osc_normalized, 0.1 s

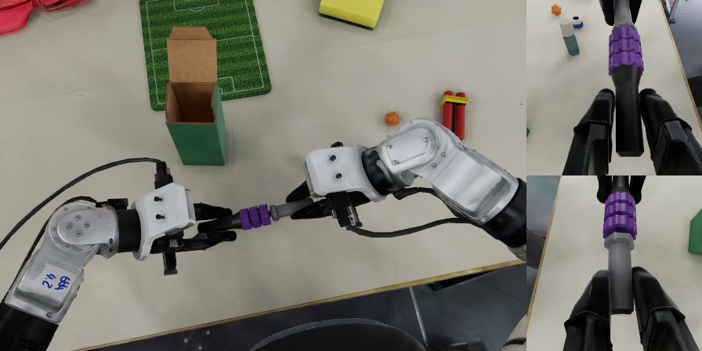R 260 -47 109, -3 78 -62, 100 6 3, 16. L 259 47 102, 0 -90 -43, -100 1 -1, 16. Camera 103 28 672, 34 -7 -94, -20 -98 0

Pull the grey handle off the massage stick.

[-0.014, -0.025, -0.021, 0.032, -0.014, -0.060, 1.00, -0.009, -0.013, 0.020, -0.093, 0.023, 0.006, 1.00]
